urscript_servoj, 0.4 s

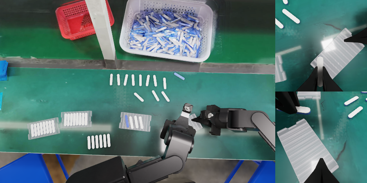R joints -44 39 62 -63 -35 51 10, 469 -171 17, 18 72 -67, 97 -24 0, 0. L joints 48 -2 -78 83 42 50 -72, 446 -89 65, 37 -16 -91, -43 -90 -2, 8. Camera 354 59 896, 28 -3 -96, -10 -99 0
servoj([-0.7619, 0.6812, 1.0840, -1.1028, -0.6151, 0.8893, 0.1810]) # right
rq_move(255) # right
servoj([0.8298, -0.0382, -1.3654, 1.4560, 0.7299, 0.8644, -1.2502]) # left
rq_move(236) # left

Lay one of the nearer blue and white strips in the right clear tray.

servoj([-0.7624, 0.6757, 1.0906, -1.0935, -0.6157, 0.8887, 0.1971]) # right
servoj([0.8046, -0.0048, -1.4019, 1.4193, 0.7609, 0.9249, -1.1859]) # left
rq_move(243) # left
